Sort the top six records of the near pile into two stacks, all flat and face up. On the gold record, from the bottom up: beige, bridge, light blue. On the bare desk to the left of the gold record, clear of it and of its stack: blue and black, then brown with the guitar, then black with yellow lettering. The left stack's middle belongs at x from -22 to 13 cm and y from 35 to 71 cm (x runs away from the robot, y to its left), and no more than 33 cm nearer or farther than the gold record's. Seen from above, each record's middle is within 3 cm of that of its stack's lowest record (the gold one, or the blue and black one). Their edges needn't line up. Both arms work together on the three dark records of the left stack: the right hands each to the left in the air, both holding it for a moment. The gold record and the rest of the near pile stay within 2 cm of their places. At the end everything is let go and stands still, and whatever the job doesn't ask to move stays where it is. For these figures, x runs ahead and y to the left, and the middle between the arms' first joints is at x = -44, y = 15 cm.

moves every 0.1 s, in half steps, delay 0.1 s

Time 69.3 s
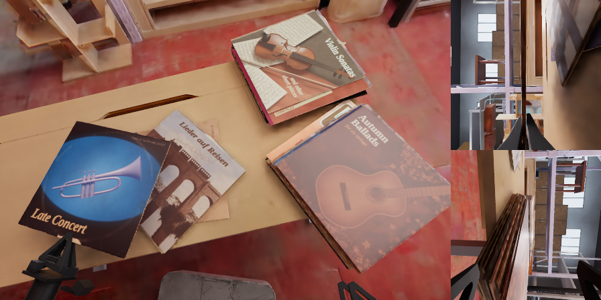C566 R546662240457510590497400510089e538599104 L382657267525502597500600498004e316587150

R559522490495502494500 L443508496500484500497e502490486
R546524499496502498500 L447508494500486500497
R551528505494500499500 L437506495500482500497
R568526511 L421504498500476502497
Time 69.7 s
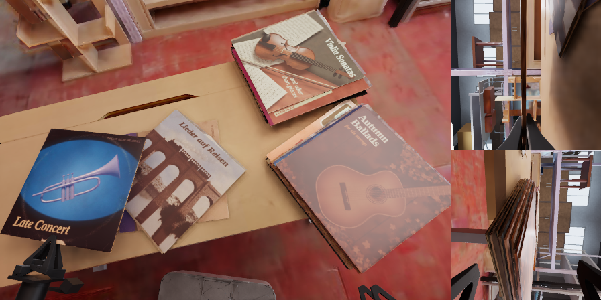C566 R557666239459513590496401512089e541600107 L370659266513502599500600498004e317585146

R551518507496502498500 L447504498500484502497e524504465
R549516521 L451508491500486500497e532508460
R548518535498504500500 L441508490500482498497
R557528544 L421510492500476500497
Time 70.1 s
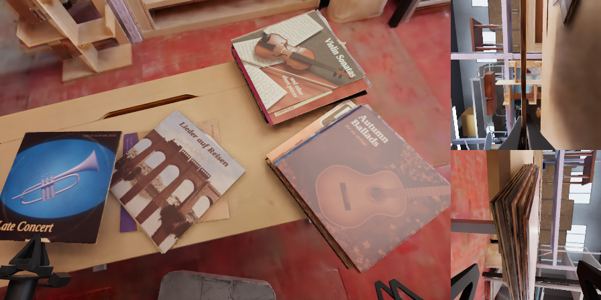C566 R568668242460514591495401513089e545602111 L359659266501502600500600498004e321585141

R542514534 L445508494500484502497
R536514538498502498500 L449504495500486502497e540516462
R541518546498504498500e539510542 L437506497500482500497e554522456
R546522549e545508547 L427508494500478500497
